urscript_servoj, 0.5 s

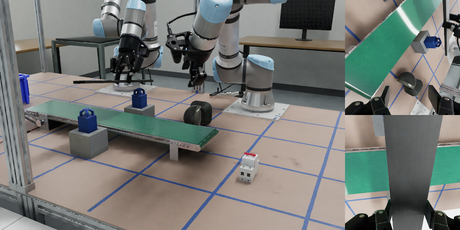R joints 117 -77 111 -157 -98 -153, 535 4 207, 53 13 -84, 1 99 16, 51. L joints -74 -123 -57 -126 70 64, 597 301 267, -48 -48 -74, -49 -55 68, 65. Camera 1584 780 505, -83 -45 -32, -48 88 0
servoj([2.0349, -1.3475, 1.9446, -2.7330, -1.7022, -2.6670]) # right
rq_move(105) # right
servoj([-1.3001, -2.1523, -0.9980, -2.2040, 1.2234, 1.1246]) # left
rq_move(66) # left

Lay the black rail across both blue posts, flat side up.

servoj([2.0386, -1.2447, 1.7646, -2.4316, -1.7468, -2.7129]) # right
rq_move(223) # right
servoj([-1.1767, -2.0427, -1.3968, -1.4298, 1.4864, 0.5889]) # left
rq_move(68) # left
